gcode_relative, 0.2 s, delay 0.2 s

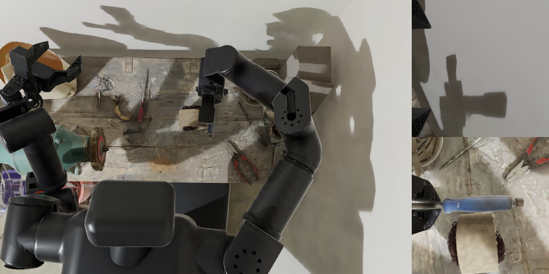R 415 -134 113, -8 -8 -99, 0 100 -8, 9. L 489 322 286, 80 -25 -55, -30 -95 0, 103. Camera 176 -125 1352, 9 0 -100, 11 -99 1

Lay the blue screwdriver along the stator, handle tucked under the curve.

T1 G91 G1 X0.8 Y11.3 Z-27.9 A-0.2 B0.1 C0.1 S0.0
